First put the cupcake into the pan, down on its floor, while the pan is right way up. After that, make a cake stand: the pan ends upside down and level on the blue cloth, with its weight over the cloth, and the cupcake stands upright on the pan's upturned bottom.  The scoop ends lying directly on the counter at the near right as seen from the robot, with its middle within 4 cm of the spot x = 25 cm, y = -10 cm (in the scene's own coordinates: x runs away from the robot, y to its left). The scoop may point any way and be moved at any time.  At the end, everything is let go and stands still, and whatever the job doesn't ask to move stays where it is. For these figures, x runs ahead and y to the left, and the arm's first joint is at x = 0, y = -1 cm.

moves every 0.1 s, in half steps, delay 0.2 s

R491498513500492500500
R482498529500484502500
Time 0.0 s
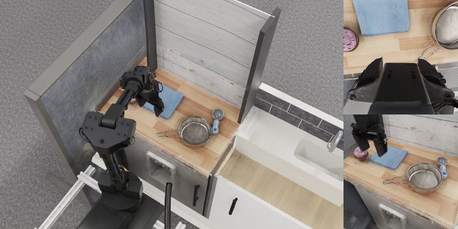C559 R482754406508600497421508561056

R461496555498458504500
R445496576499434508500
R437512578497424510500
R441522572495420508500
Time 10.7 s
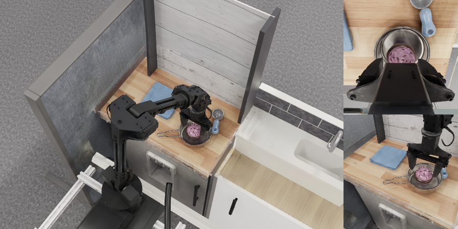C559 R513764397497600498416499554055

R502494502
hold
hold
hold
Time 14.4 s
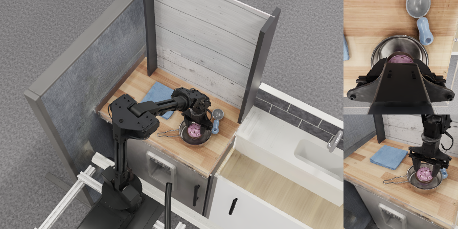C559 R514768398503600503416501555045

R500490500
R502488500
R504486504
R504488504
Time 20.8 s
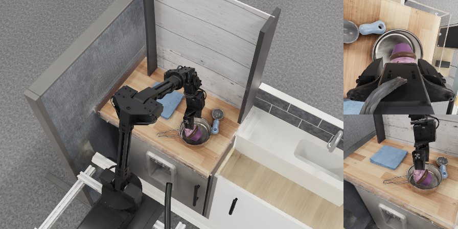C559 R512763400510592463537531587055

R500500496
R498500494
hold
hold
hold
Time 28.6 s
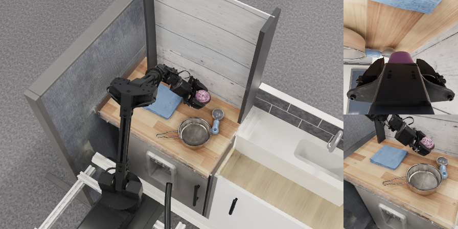C559 R521765422576563484478502403051

R496500502
R496498504
R496498504
R496498504
R496498504
hold
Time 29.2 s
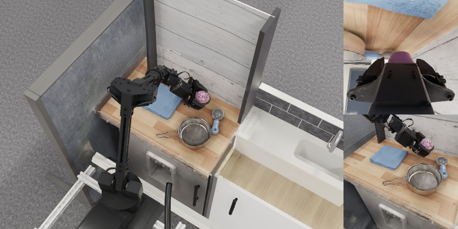C559 R521766422576563484479501402051

hold
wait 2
R500510500502502498490
R500516502506500498490
R500518498
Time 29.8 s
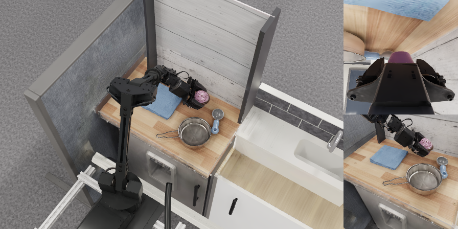C559 R521767422576563484479502402051

R500512498
R500512498502500500490
R500516498
R500516498
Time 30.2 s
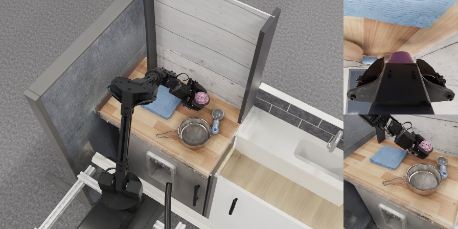C559 R521769423577562486479505402051

R500514496
R500512496
R498508498
R500506498
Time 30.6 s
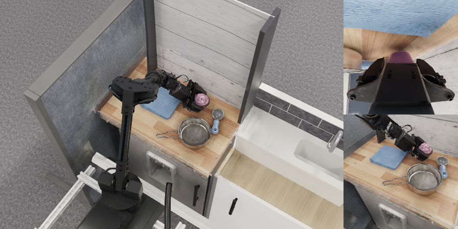C559 R521771423578562486478505403051

R500504498
hold
hold
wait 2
R500504498
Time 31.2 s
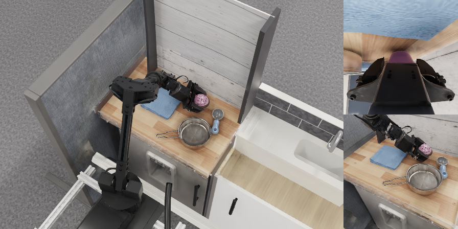C559 R521772423577562486479505402051

R500506498
R500504498
hold
R500500500500500498514
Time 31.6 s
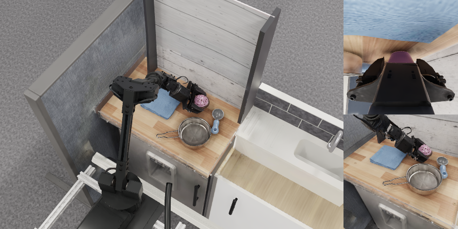C559 R521772423577562486479505402051

R500500500502500498507
hold
hold
hold
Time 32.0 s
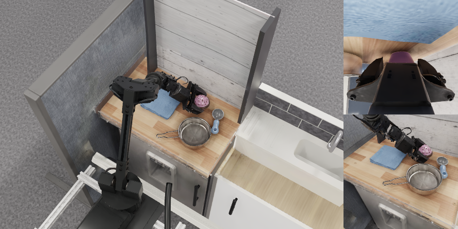C559 R521773422578561486479505402055

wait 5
R492482501
R484464503502502498500
R472434508500500498500
R462414508498496500500
R455396491506484498500
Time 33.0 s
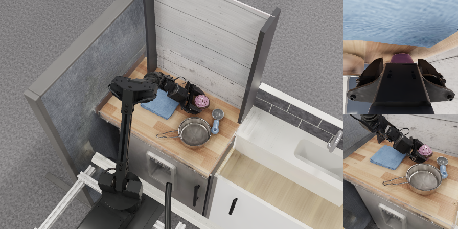C559 R519772422578561485480502402055

R454396467506472494500
R446424437506472494479
R439450424508476493479
R435480418506476498488
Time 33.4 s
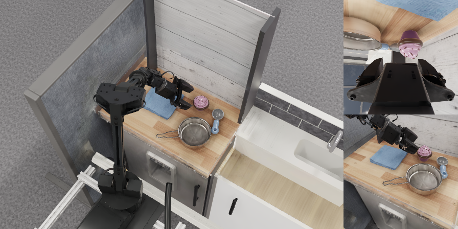C559 R510758417580560492492498400051

R433498418506474498500
R443530428502478498500
R452554441498482498500
R472544468498490498500
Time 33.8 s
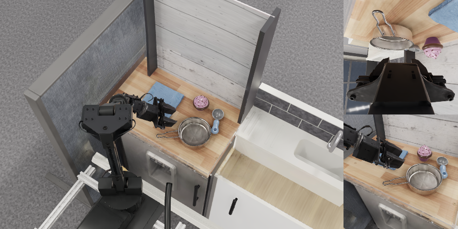C559 R497758399582557505507498400035

R490526493498494500500
R498514500
R502504498
hold
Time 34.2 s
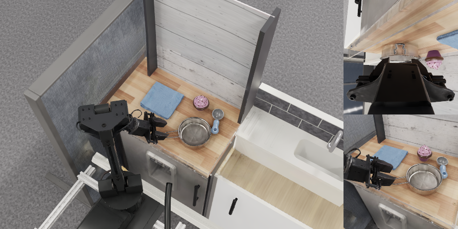C559 R492764394582557511513500401035

hold
R502512498502502500500
R506526498504504500500
R506530496
R504524496
